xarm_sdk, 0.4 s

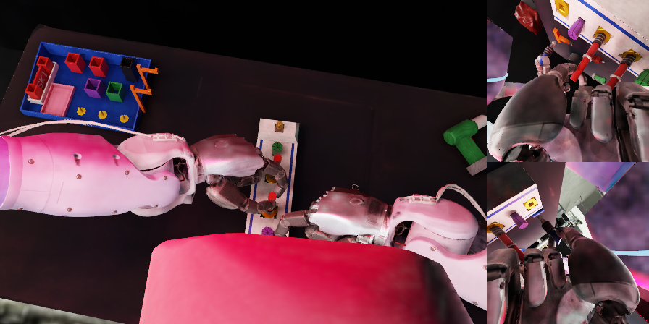R 262 -22 145, -44 62 -65, -81 -58 0, 10, tips -46 -79 195, -44 -97 195, -28 -75 101, -8 -76 93, 11 -84 84. L 346 7 131, -32 -63 -71, 89 -46 1, 11, tips -43 86 191, -43 104 191, -28 79 96, -7 80 91, 13 87 82. Camera 172 37 790, 34 4 -94, 13 -99 0
right.set_servo_cartesian([262.3, -22.3, 144.9, -179.8, 49.7, -54.1])
right.set_gripper_position(95)
right.move_thumb(-46.4, -79.4, 195.1)
right.move_index(-44.4, -97.4, 195.1)
right.move_middle(-28.2, -74.6, 101.0)
right.move_ring(-8.3, -75.7, 92.6)
right.move_little(11.3, -83.8, 83.7)
left.set_servo_cartesian([346.1, 7.4, 130.7, 179.5, 45.1, 62.4])
left.set_gripper_position(93)
left.move_thumb(-43.4, 85.7, 191.1)
left.move_index(-43.3, 104.4, 190.6)
left.move_middle(-27.6, 78.8, 96.4)
left.move_ring(-6.8, 79.9, 90.6)
left.move_little(12.5, 86.6, 82.0)

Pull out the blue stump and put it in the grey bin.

right.set_servo_cartesian([283.1, -65.5, 134.1, -175.2, 42.1, -52.0])
right.set_gripper_position(0)
left.set_servo_cartesian([346.1, 7.3, 130.9, 179.6, 45.0, 62.4])
left.set_gripper_position(0)
left.move_thumb(-43.4, 85.6, 191.1)
left.move_index(-43.3, 104.5, 190.6)
